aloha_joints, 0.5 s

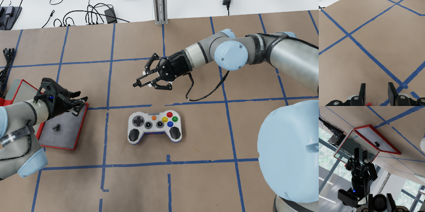R joints 96 -55 89 -86 -19 18, 557 71 186, -28 93 -25, -78 -37 -50, 22. L joints -65 -104 -139 0 54 58, 554 310 110, 59 -38 -71, -63 -77 -12, 34. Camera 171 -12 823, 42 4 -91, -3 -100 -6
[-1.131, -1.821, -2.418, -0.002, 0.934, 1.015, 0.39, 1.674, -0.960, 1.558, -1.506, -0.323, 0.323, 0.25]

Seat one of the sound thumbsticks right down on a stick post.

[-0.994, -1.688, -2.423, -0.424, 1.347, 0.867, 0.39, 1.674, -0.960, 1.558, -1.506, -0.323, 0.323, 0.00]
